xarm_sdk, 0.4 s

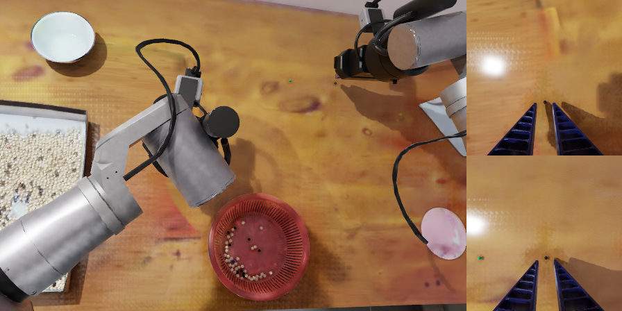R 560 -213 40, 40 1 -91, 1 -100 0, 23. L 396 148 35, 41 -7 -91, -18 -98 0, 24. Camera 150 198 699, 31 -21 -93, -6 -98 20
right.set_servo_cartesian([559.9, -213.2, 40.3, -179.9, -23.9, 0.5])
right.set_gripper_position(191)
left.set_servo_cartesian([395.6, 147.6, 35.5, 179.9, -24.4, -10.1])
left.set_gripper_position(201)

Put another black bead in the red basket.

right.set_servo_cartesian([559.8, -213.2, 40.1, -180.0, -23.9, 0.6])
right.set_gripper_position(195)
left.set_servo_cartesian([393.8, 146.9, 11.1, 180.0, -23.9, -10.1])
